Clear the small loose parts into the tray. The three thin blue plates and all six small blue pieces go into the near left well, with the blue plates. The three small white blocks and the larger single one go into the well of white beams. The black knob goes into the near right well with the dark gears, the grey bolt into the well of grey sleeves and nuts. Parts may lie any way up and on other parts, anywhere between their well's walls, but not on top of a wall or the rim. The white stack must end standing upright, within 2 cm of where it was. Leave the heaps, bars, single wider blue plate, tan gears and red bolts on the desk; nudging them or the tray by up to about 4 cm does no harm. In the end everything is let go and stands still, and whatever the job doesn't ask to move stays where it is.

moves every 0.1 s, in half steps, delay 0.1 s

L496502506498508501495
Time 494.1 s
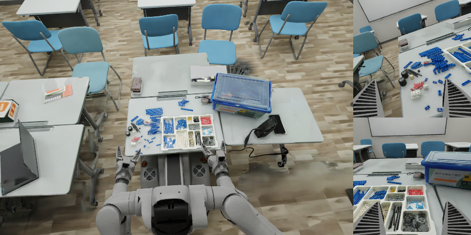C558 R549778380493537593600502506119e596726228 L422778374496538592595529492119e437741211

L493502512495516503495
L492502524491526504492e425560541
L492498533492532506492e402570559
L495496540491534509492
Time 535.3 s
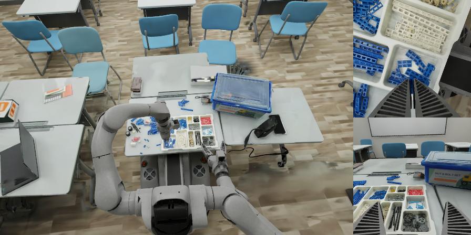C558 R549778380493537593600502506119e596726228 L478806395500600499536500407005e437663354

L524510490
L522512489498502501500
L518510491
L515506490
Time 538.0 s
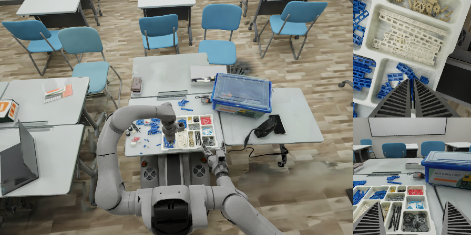C558 R549778380493537593600502506119e596726228 L484810393499600498535499406007e442667355

L498500505503500501506
L498500505
hold
hold
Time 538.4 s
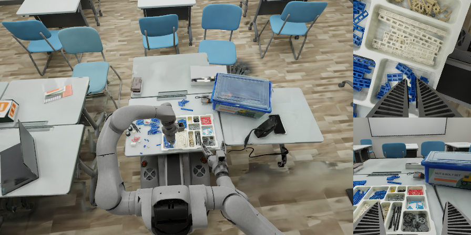C558 R549778380493537593600502506119e596726228 L484811393499600499535499406015e442667355

L496486502
L494474501
L469472500500504500500
L445476500500508500500
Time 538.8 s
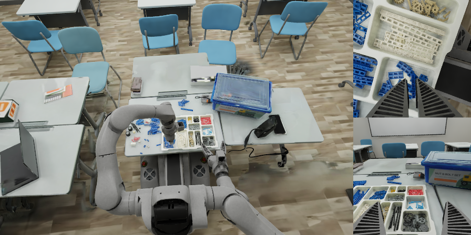C558 R549778380493537593600502506119e596726228 L483808392499600499534499406015e440665354

L431486505500508500500
L442492504499508498500
L453496503502506499500
L469498504
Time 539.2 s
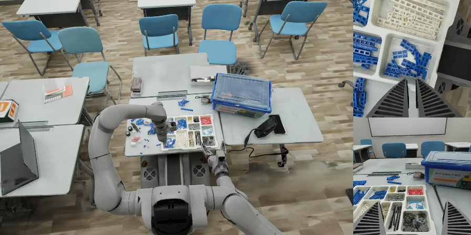C558 R549778380493537593600502506119e596726228 L471806392499600498529498404015e432661353

L474498506502504499500
L475500508
L478500504
L482500504500502500500
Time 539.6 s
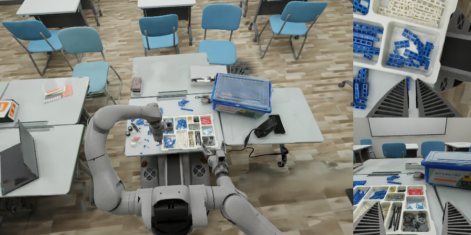C558 R549778380493537593600502506119e596726228 L466806392499600498527498404015e427660352

L485498505
L487498504502504499500
L488502503
L490504503
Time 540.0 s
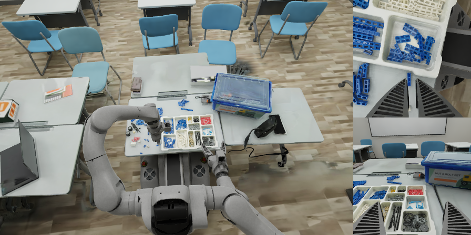C558 R549778380493537593600502506119e596726228 L463806392500600498526498403015e425660352

L489504505
L489504505
L495502504
L497500504
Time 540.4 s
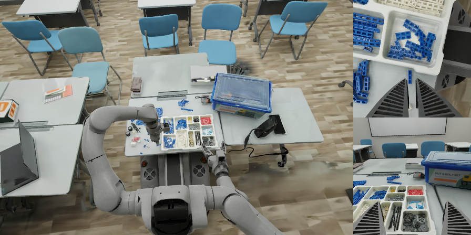C558 R549778380493537593600502506119e596726228 L461807392500600498526498403015e424660352

L499500503
L500500504
L498500505
L498500505
L498500505
L498500505
L498500505
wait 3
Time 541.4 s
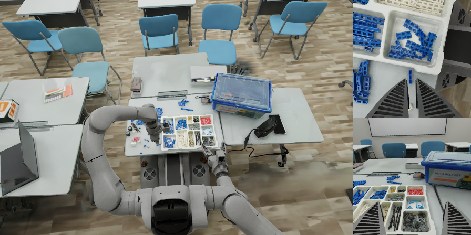C558 R549778380493537593600502506119e596726228 L461807392500600499525499403015e424660352

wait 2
L502510499
L502518499
L502524499
L502526499
L501524497
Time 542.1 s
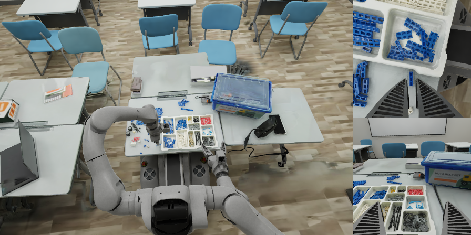C558 R549778380493537593600502506119e596726228 L461810393500600499525499403015e424662353

L499522498
L500518500
L500514500
L500510500
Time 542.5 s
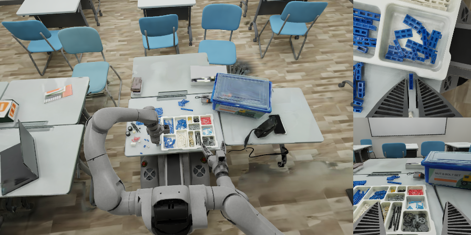C558 R549778380493537593600502506119e596726228 L461814392500600498525499403015e425664354

L500508500
L500506500
L500504500
L500502500501500502495
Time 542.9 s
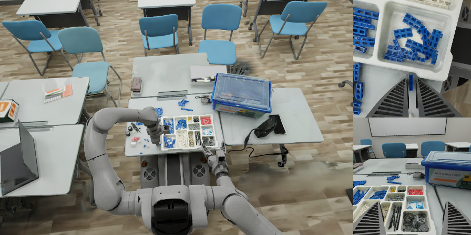C558 R549778380493537593600502506119e596726228 L461815392500600498525498403015e425665354

L501502502501500502495
L501500497498500501495
L502500495498500501495
L500500496500500500495
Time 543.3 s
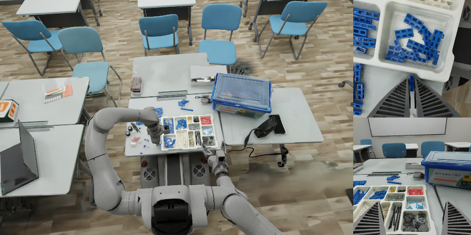C558 R549778380493537593600502506119e596726228 L461815393499600499525499403007e425665355

L499500498500500500495
L500500496500500500495
hold
L498486496498500501509
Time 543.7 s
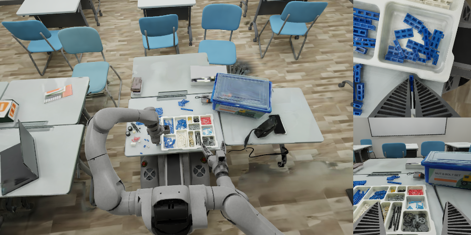C558 R549778380493537593600502506119e596726228 L461815393499600499525499403005e425665354

L496470497
L496454500
L496446502
L510452506502506499500
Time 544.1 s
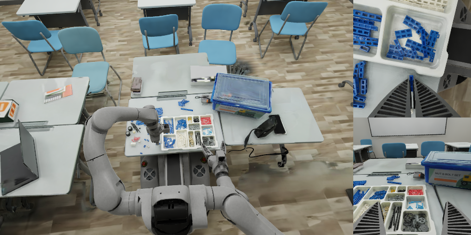C558 R549778380493537593600502506119e596726228 L461809392499600498525498403005e425662353

L524460513502510499500
L549476518500514500500
L567490527500516500500
L556500519500514500500
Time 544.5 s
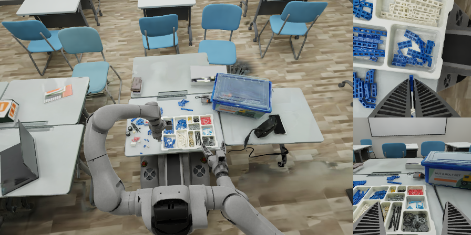C558 R549778380493537593600502506119e596726228 L467803396499600499518499402005e429659351

L555504517500514500500
L561502519500514500500
L560502517500514500500
L544502512500510500500e528518506
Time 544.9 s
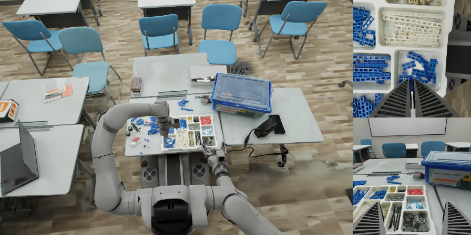C558 R549778380493537593600502506119e596726228 L478803400499600499509499400005e438661353

L530512507499508498500e518522509
L517522503498506501500
L516524501498506501500
L515520499
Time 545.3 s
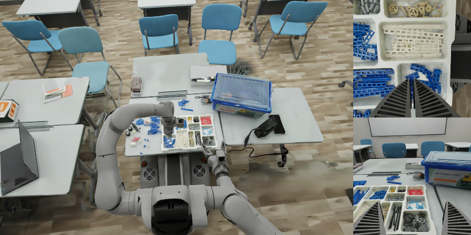C558 R549778380493537593600502506119e596726228 L483805402499600499503499400005e443665354

L511516499500504500500
L506510499
L504510500
L503510501
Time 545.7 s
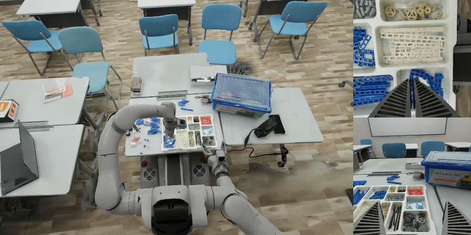C558 R549778380493537593600502506119e596726228 L485808402499600499501499400005e445667355

L502512499500502500500
L500512500
L500510500
L500506500
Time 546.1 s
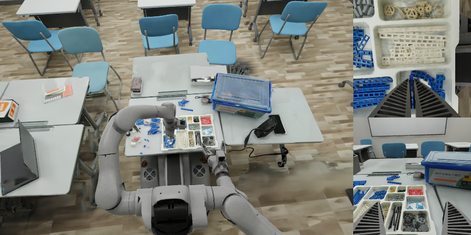C558 R549778380493537593600502506119e596726228 L485810402499600499500499400005e445668355

hold
hold
hold
L502500499500502500514
L502500499500502500513
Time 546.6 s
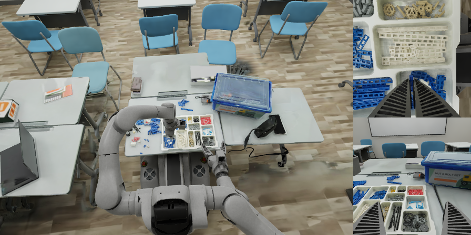C558 R549778380493537593600502506119e596726228 L485810403499600499500499400007e445669356

L501500497500500500508
hold
hold
hold
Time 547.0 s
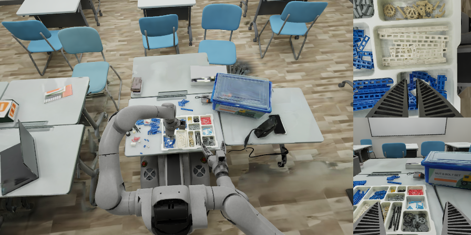C558 R549778380493537593600502506119e596726228 L486810403499600499499499400016e445668355

L496488495
L490474494
L467472483498504501500
L447476473497508499500
L458486483499506498500
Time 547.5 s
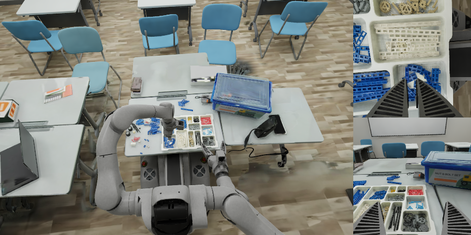C558 R549778380493537593600502506119e596726228 L481807400499600498497498400016e442665354

L459490484502506499500
L445496478502508499500
L438496473502508499500
L440494474502510499500
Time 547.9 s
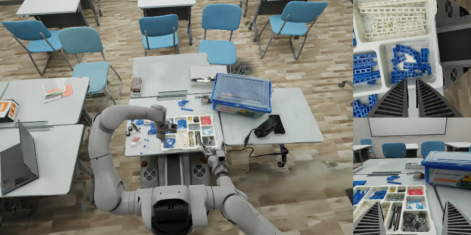C558 R549778380493537593600502506119e596726228 L470806395499600498492498400016e432660352

L438494473500510500500
L440496474499510498500e438486482
L441500471501510497500e437488480
L439504467499508498500
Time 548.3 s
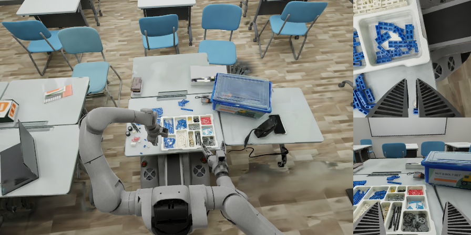C558 R549778380493537593600502506119e596726228 L457807389498600499485498401016e422656349

L441502471501508497500
L445502474501508497500
L450502475501508497500
L457500481502508499500
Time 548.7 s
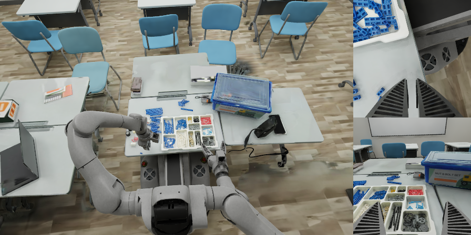C558 R549778380493537593600502506119e596726228 L444808383499600499479498402016e412655345

L473500486
L480500490500504500500
L478500491
L480500490499504498500e471504487
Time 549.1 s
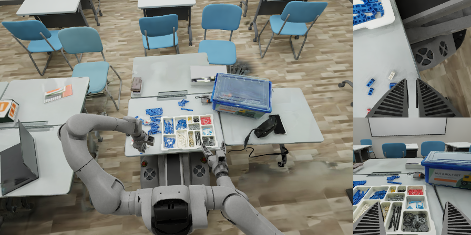C558 R549778380493537593600502506119e596726228 L438809380498600499476499403016e407654342

L485500492e471504487
L489500492499502498500
L491500495
L491500495
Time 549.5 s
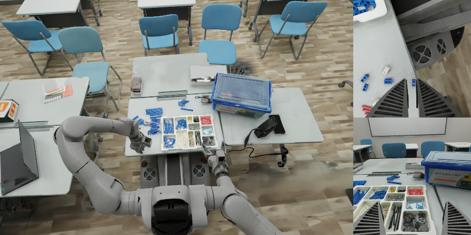C558 R549778380493537593600502506119e596726228 L435809378499600499475498403016e403654340

L491500495
L491498495
L491498495e478508491
L495500498e476510492
